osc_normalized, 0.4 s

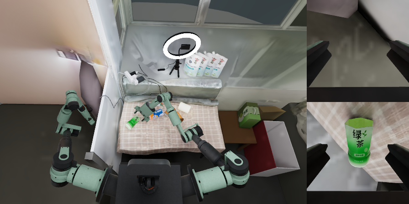R 497 106 106, 0 50 -87, -62 -68 -40, 75. L 404 449 235, -1 0 -100, -72 -70 1, 75. Camera -117 -8 1368, 51 0 -86, 1 -100 1

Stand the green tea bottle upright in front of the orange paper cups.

[-0.013, -0.002, -0.020, 0.002, 0.012, -0.003, -1.00, 0.000, 0.000, 0.000, 0.000, 0.000, 0.000, -1.00]
